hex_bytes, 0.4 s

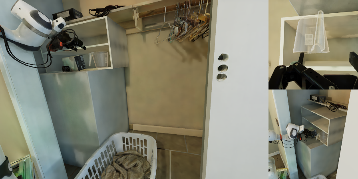R -371 -134 821, 41 47 78, -89 0 46, 83. Camera 19, -2 22 97, 100 8 0

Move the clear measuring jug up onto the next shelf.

7FA7D39B48B780085C00A
